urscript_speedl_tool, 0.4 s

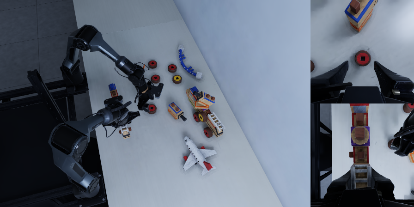R -150 1024 587, -4 95 31, 95 -5 30, 31. L -31 1081 725, 24 97 -6, -27 1 -96, 72. Camera 1129, 0 83 56, 100 0 0

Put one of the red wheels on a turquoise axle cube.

speedl(in_tool([0.000, 0.000, 0.000, 0.00, 0.00, 0.00]), a=5) # right
rq_move(208) # right
speedl(in_tool([0.003, 0.003, 0.007, 0.00, 0.00, 0.00]), a=5) # left
rq_move(70) # left
